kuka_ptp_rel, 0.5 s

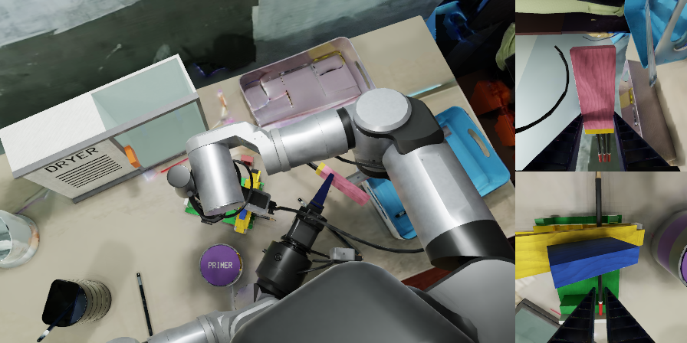R joints -73 -32 71 -91 -66 80 123, 359 -24 60, 0 0 -100, -68 74 0, 14. L joints -42 18 -92 -94 -80 41 65, 258 -233 158, 44 -90 0, 0 0 -100, 40. Camera 172 -11 982, 21 -13 -97, -53 -85 0

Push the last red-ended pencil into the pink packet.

R: PTP_REL {A1 0.95, A2 0.73, A3 0.80, A4 1.37, A5 1.03, A6 -1.31, A7 -0.46}
R: GRIP(11.7)
L: GRIP(0.0)
